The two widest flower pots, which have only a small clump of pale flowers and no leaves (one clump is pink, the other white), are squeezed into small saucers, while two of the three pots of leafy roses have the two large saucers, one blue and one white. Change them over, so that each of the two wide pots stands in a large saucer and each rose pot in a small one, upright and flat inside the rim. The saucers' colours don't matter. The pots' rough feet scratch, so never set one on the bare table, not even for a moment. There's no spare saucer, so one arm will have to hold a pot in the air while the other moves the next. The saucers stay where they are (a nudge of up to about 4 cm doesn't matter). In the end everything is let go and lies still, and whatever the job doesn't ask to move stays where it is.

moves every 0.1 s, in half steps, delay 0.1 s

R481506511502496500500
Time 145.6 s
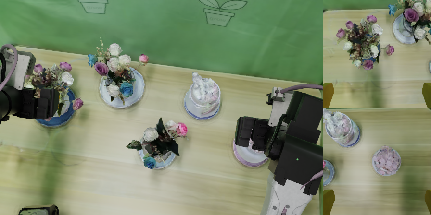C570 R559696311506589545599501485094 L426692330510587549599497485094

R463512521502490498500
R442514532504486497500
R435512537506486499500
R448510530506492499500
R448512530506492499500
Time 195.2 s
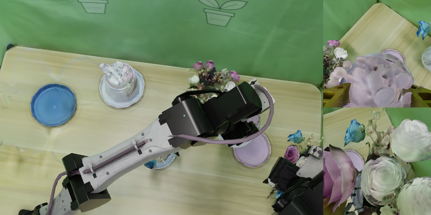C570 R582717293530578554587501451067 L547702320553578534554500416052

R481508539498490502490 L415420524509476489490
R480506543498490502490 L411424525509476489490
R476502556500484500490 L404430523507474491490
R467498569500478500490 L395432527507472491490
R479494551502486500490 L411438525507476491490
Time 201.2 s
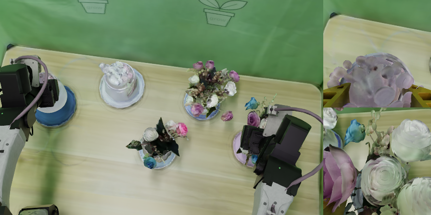C570 R567729320510579560598501481067 L416732353493575566599499510052

L499492496
L500490498
L500490498
L500490500
L500494500
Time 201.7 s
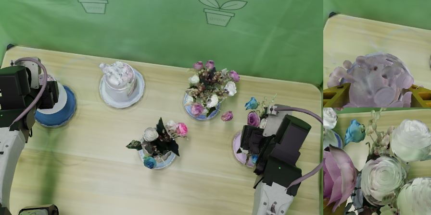C570 R567729320510579560598501481067 L416732352494574567600500509052

hold
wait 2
R498518500 L499520496
R496534499 L499538492
R493538495 L499536490
R492538485492502503490 L499524492
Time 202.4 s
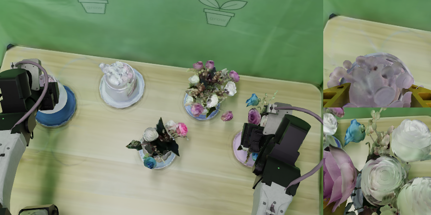C570 R567730321511577562598500482067 L416734352494573568600500509052

R496524488 L498506500
R497518490
R496518488
R496518488
R497522490 L500510500
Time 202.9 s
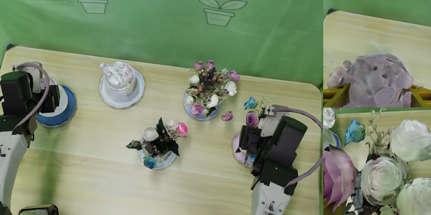C570 R566732320511579561598500482067 L416736351494574567600500509052

R499522494 L500518500
R500520498 L500526498
R500518498 L499530496
R500516498 L500528498
R499516496 L500526498
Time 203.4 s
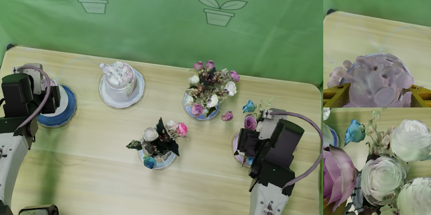C570 R566736320511579560598501481067 L416737352494572569600500509052

R500512498500500502528 L500522498496498501530
R500506498500500502528 L502520498494498501530
R500504498498500502522 L502520498494498501524
R499508494 L501524492490498499500
R502484500500500500500 L500500500494500499500
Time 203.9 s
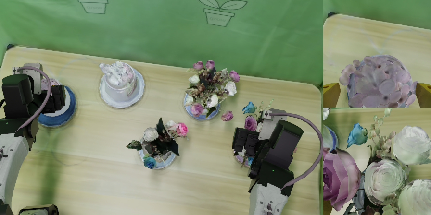C570 R566737320512578561598500481093 L416737352494571570600500509080

R505460507504500497500 L501474508498500500500
R508430513508500497500 L500442516504498501500
R510404517511500494500 L499418520508498501500
R505406507506500497500 L499420506502498500500
R502416498502500500500 L501426496498500500500
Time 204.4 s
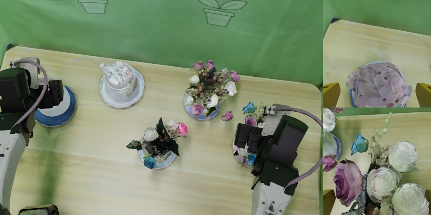C570 R567729321512578562598500481093 L416730353494571570600500509080

R499432490500500500500 L503442490496500501500
R498444486498500502500 L500454486494500501500
R502442467 L498446472
R506428455 L496432460
R510434442506498497500 L495434450
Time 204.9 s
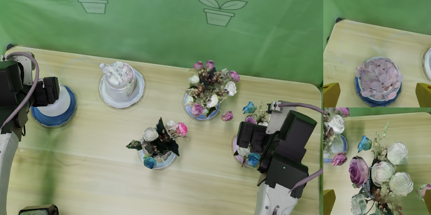C570 R566719316510581558598502480093 L416720349494575566600500509080

R506448445507496495500 L495448448
R503468451506494497500 L495472452
R500478460504492497500 L496484460
R498486474504492497500 L498496474
R497486480502492500500 L501500478
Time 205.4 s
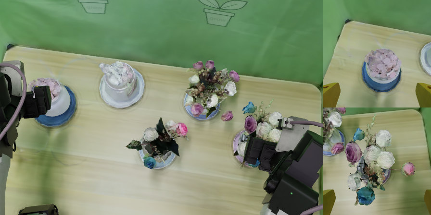C570 R568712306513579560597501478093 L415710339493572569599500510080

R495488478500492500500 L501500478
R497490478500494500500 L501500478
R498482482504494497500 L501498480
R498480482504494499500 L501496482
R498482482502494500500 L499496482
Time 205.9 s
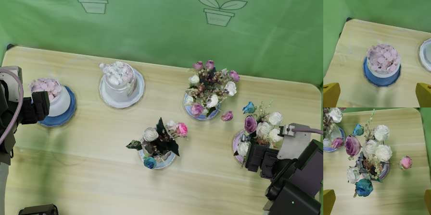C570 R568711302512580559598501478093 L415709335493572569599500510080

R498482484504494499500 L500494484
R499480490504494497500 L501494490
R497480494504494497500 L501494494
R496484499504494497500 L502496498
R498486500504496499500 L502496498
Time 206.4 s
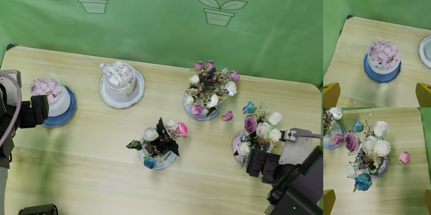C570 R568710299511580559598502479093 L414709333493573568599500510080

R498486498 L502496498
R498486498 L502496498
R498488500
R498492500
hold
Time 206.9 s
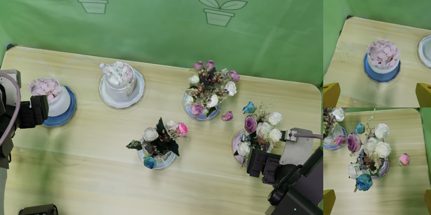C570 R568709299511579561598502480093 L415708333494573568600500509080

hold
hold
hold
hold
hold
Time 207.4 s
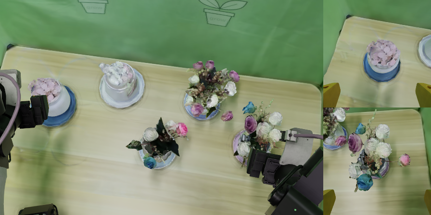C570 R568709299510579561598502481093 L415708333494573568600500509080

hold
hold
hold
hold
hold
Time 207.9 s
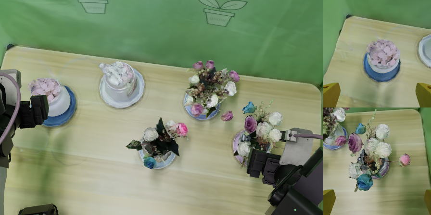C570 R568709299510579561598502481093 L415708333494573568600500509080

hold
hold
hold
hold
hold
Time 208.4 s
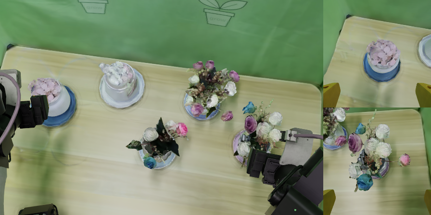C570 R568709299510579561598502481093 L415708333494573568600500509080

done
